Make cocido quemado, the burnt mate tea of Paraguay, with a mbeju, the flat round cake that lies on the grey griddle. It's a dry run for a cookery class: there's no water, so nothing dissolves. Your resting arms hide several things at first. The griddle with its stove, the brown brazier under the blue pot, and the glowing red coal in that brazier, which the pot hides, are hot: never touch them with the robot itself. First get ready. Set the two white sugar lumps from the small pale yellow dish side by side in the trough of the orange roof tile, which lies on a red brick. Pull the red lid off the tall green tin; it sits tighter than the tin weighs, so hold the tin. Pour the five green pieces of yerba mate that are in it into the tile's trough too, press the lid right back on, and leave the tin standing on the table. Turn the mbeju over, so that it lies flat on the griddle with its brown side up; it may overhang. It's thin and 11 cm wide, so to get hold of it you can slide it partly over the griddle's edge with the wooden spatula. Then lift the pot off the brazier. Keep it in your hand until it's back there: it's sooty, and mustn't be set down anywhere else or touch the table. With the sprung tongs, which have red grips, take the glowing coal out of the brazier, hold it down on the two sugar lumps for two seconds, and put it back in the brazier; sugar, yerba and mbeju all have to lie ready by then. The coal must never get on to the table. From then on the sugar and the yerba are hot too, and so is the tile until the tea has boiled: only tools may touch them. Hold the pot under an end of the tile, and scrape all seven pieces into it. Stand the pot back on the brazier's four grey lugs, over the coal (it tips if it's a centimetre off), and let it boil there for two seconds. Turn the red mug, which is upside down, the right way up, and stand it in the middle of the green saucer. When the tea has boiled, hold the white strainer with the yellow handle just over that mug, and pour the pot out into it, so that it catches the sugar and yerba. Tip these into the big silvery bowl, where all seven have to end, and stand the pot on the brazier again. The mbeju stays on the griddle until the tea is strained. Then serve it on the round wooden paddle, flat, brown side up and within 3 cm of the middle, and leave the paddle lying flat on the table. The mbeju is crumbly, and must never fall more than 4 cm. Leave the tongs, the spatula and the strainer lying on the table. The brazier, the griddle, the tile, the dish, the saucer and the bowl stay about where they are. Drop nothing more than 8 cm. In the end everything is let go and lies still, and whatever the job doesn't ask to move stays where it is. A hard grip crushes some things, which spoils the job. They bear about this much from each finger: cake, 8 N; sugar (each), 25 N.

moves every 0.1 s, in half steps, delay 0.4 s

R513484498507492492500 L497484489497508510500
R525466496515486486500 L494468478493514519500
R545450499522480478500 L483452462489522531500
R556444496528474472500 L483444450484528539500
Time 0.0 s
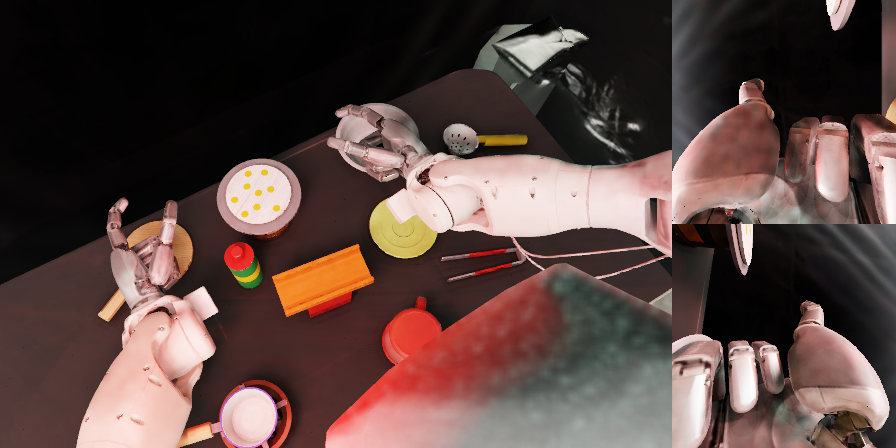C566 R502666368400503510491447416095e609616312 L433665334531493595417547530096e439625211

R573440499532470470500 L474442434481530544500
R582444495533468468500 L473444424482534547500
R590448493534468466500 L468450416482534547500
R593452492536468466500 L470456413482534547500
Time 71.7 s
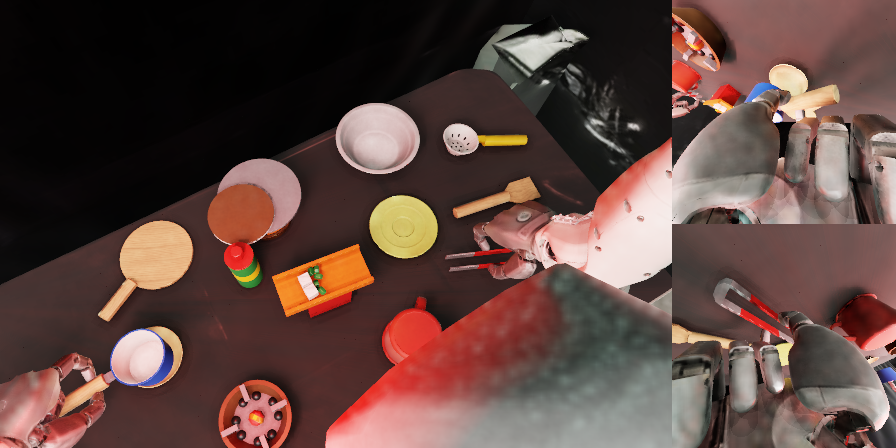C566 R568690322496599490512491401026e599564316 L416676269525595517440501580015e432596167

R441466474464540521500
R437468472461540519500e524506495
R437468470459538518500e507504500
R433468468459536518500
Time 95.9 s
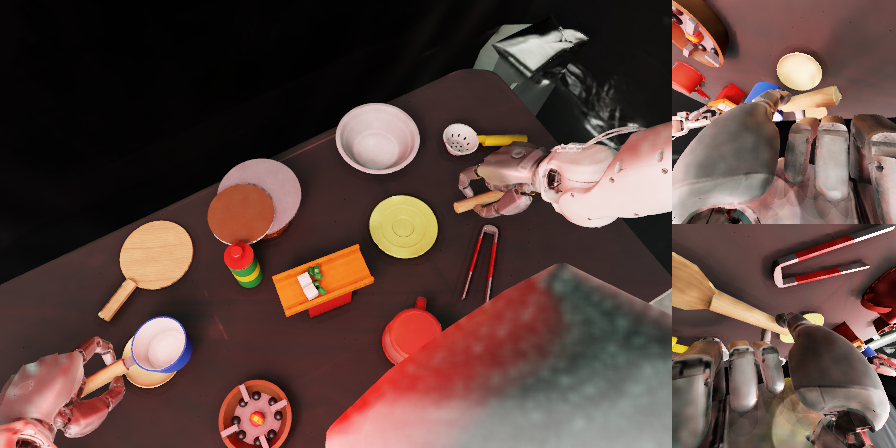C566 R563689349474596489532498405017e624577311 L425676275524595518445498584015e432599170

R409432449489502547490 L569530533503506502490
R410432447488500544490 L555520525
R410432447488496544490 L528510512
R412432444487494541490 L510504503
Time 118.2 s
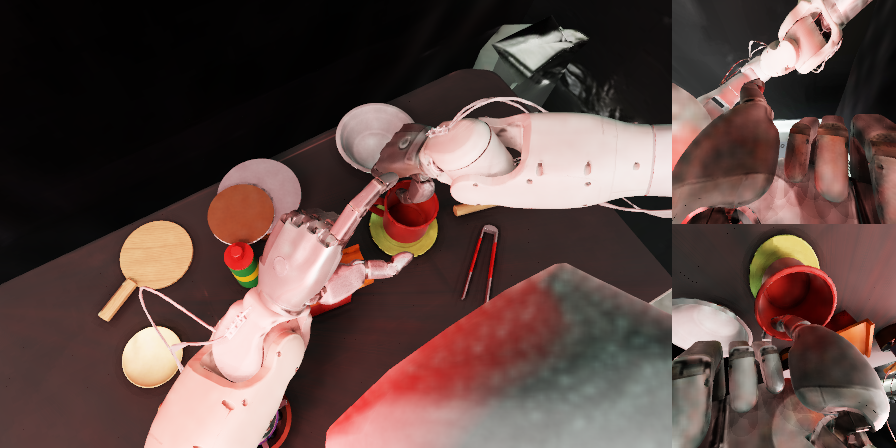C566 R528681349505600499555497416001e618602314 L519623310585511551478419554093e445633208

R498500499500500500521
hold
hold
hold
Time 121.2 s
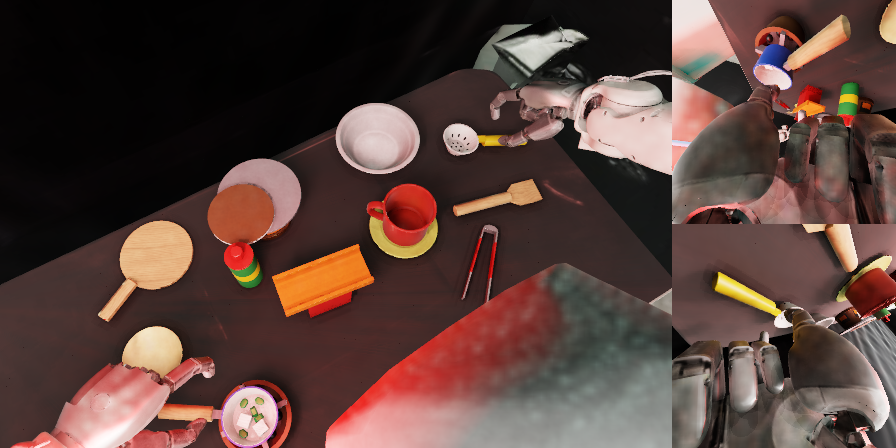C566 R582687387456590497509501400044e635603303 L456664263542590508510487599049e433594165

hold
hold
R502514501 L500512500500496500500
R504530500 L500526500500494500500
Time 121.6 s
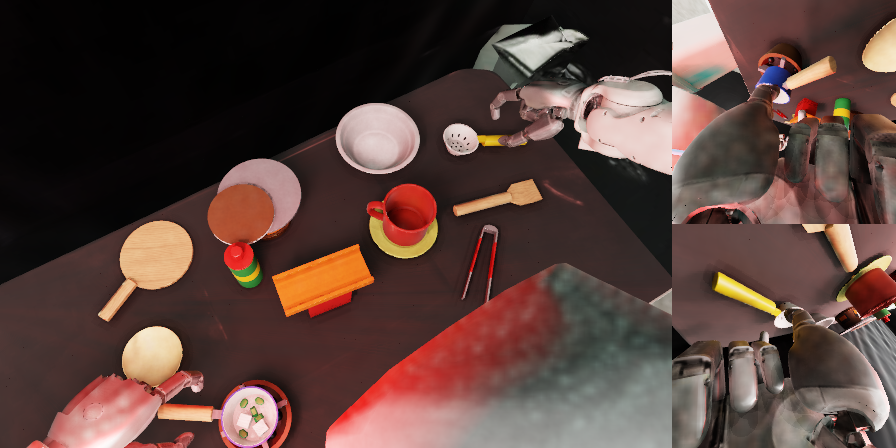C566 R582687387456590497509501400044e635603303 L452668260538592503510493599049e433593164

R501540498 L500538500
R499544497 L500544500
R498538496 L502540501
R497532498 L502532501
R498516499500500500460 L500516500500500500460
R497504498500498500460 L500504500500500500460
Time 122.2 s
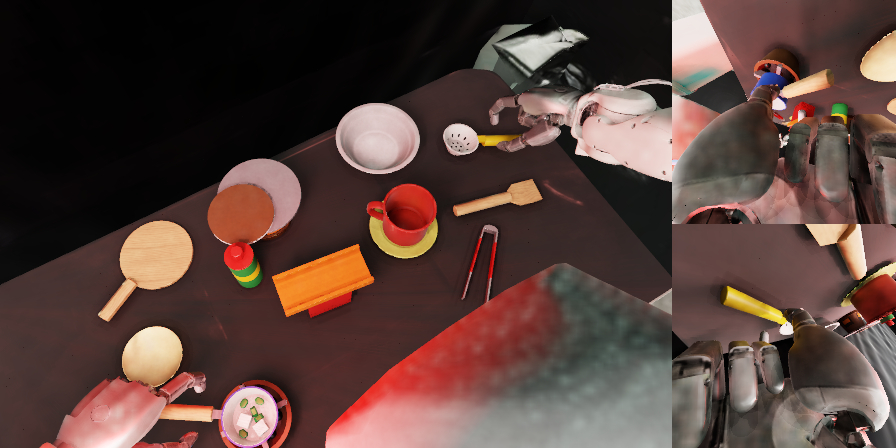C566 R583693387456590498509502400044e632606304 L452674260538592504507493599049e433595165

R500500500500500500483 L500500500500500500480
R498500499500500500487 L500500500500500500487
R500500500500500500487 L500500500500500500487
R500500500500500500487 L500500500500500500487
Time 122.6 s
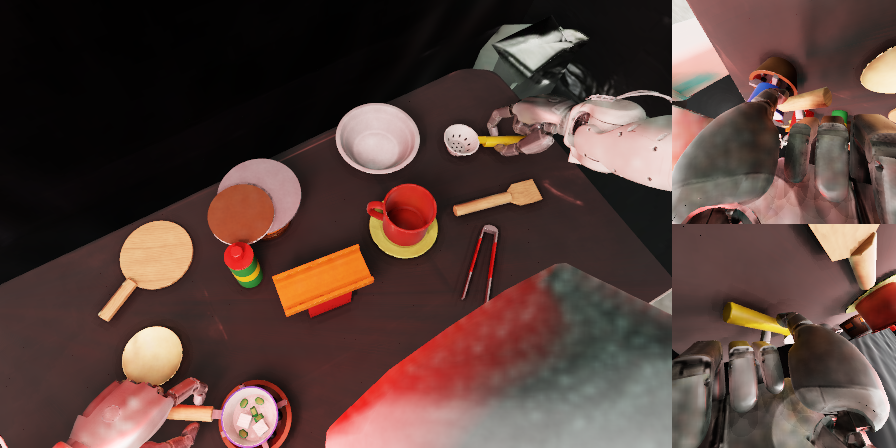C566 R582698387456590497509502400017e629610305 L452679260538592504507493599019e432598167

hold
hold
hold
hold
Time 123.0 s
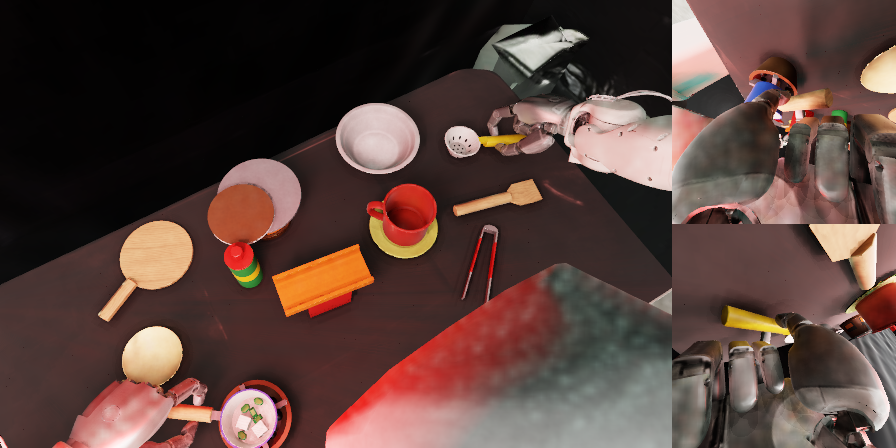C566 R583698387456590497509502400017e630609305 L452679260538592504507493599016e432598167

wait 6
R500476500 L502476504
R500450500 L505452508501498498490
R483430490501486498490 L530444536499492495490
R462424478500472496490 L556448563494488490490
R438424459502462497490 L575454581494488487490
R423426445502454497490 L584460589494490487490
R416436434502454497490 L592466592494492487490
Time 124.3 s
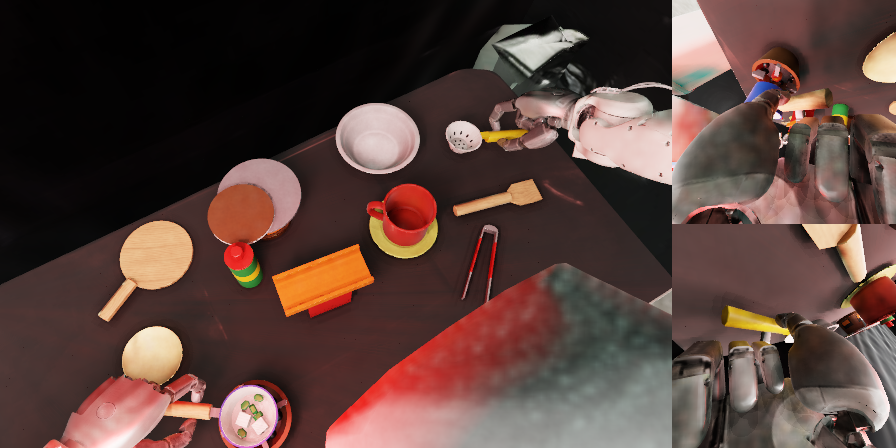C566 R581691386457590496512501401017e633606304 L454672262539592504505493600016e432597167

R413442428503458495490 L594472593494492490490
R420458423503460495490 L595478591493494491490
R425470423505460496490 L598480590493494491490
R445488433505466496490 L601484589493496491490
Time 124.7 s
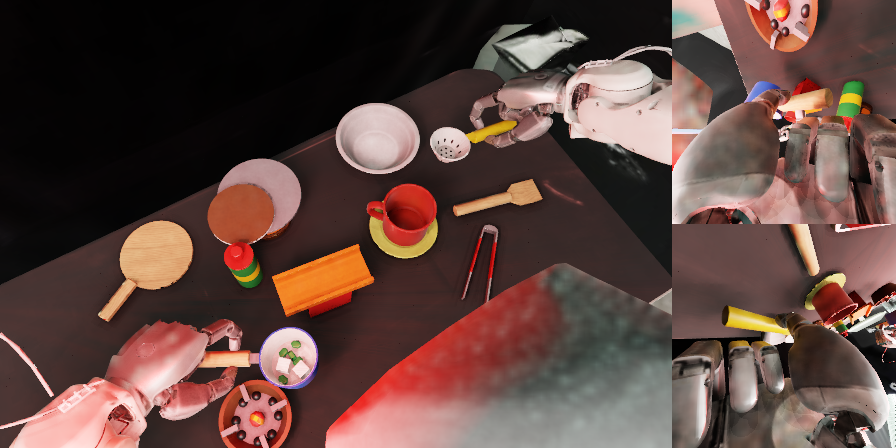C566 R567676376463591485541501409017e636599303 L470663279547588504496498600016e431604176

R461498444505472496490 L601486589492496490490
R482502471502486497490 L602490588491498492490
R494500494 L604494587490498494490e547518621
L600498582489498496490e556508614
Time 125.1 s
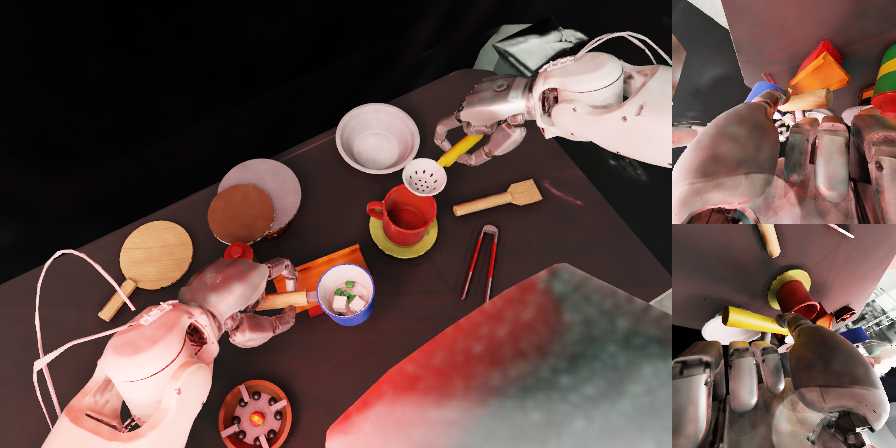C566 R551669360472593477566501425017e636596304 L490659298552585502490504599016e432615196

L594500576489500496490
L578504557489502496490
L561504543492502498490
L532502521
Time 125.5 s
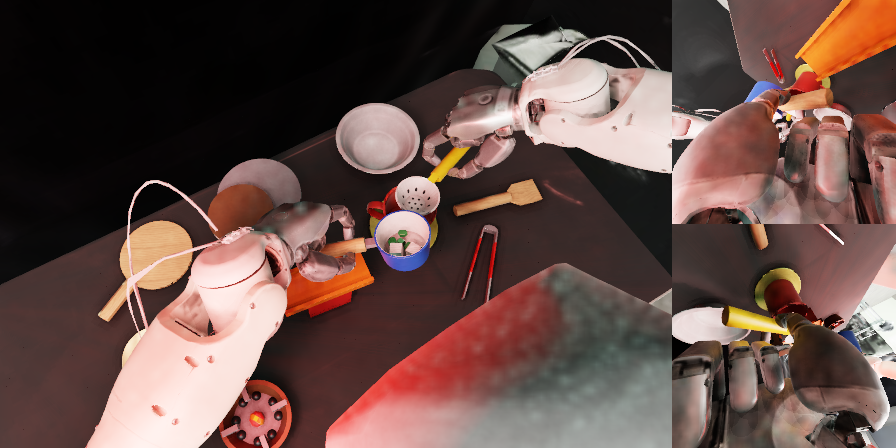C566 R547669354475594476572501431017e635596305 L510658317556583497487512598016e441622220

L511500504
hold
hold
hold
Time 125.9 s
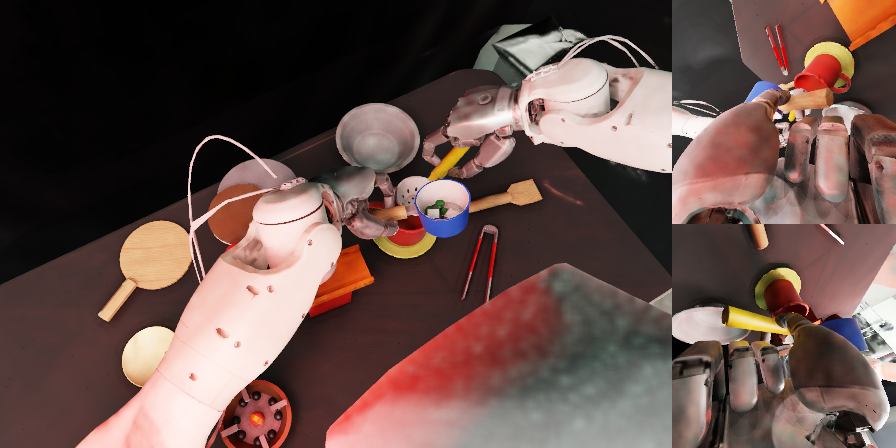C566 R547669354476594476572501431017e635596305 L524659328558581491488519597016e452623236

R500502500499504502490 L506500497494490494490
R499506502496508502490 L513502494489480491490
R499514502497506501490 L517506491479472481490
R499520502 L519510488472468472490
R500514500 L519512488472468469490
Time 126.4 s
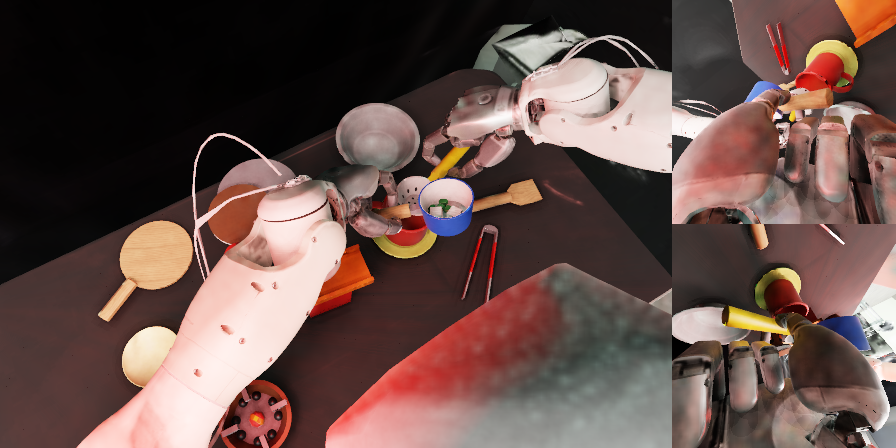C566 R547669354475594476572501430017e635596305 L525659328559581491487520597016e453624236

R498504499 L519512488470468468490e470458508
L515514486470468468490
L509512489471466471490
L516512489471468471490e484470507
